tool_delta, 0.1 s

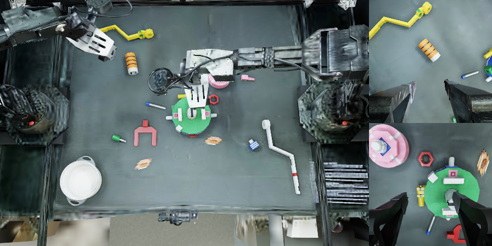R 49 878 309, 11 99 0, 5 0 -100, 66. L -228 809 405, 25 96 15, 85 -14 -50, 40. Camera 990, 0 97 24, 100 0 0

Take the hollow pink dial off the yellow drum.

R525464501499507505501 L500500500500500500501
